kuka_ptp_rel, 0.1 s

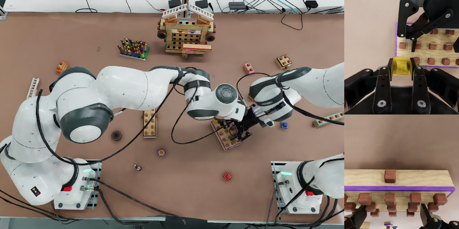R joints 21 11 16 -157 87 140 19, 206 -204 39, -30 63 -72, -91 -42 1, 87. L joints -47 41 -25 -94 26 139 -21, 257 -155 91, 7 -13 -99, -90 -44 0, 30. Camera -49 58 1044, 33 1 -95, 1 -100 -1

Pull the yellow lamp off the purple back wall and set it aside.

R: PTP_REL {A1 -0.08, A2 0.00, A3 0.05, A4 -0.01, A5 -0.02, A6 0.00, A7 0.00}
R: GRIP(86.4)
L: GRIP(0.0)
